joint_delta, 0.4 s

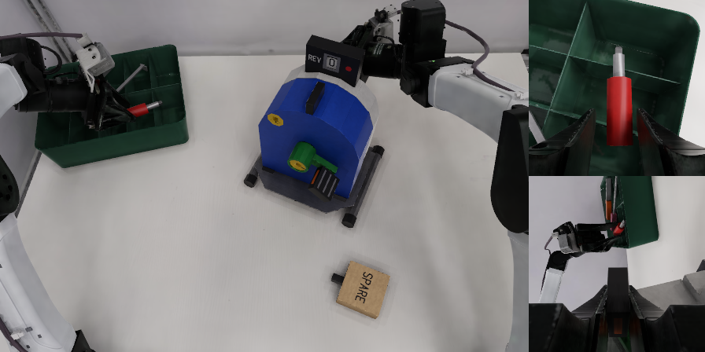R joints 12 133 101 7 -51 70, 529 -33 173, 39 88 -26, -10 -24 -96, 16. L joints 18 130 102 -43 56 67, 503 338 93, 44 -74 -51, -86 -51 -1, 36. Camera -3 6 703, 50 7 -86, 4 -100 -5

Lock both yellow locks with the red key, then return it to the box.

R500503501502497496487 L498478501497495498501
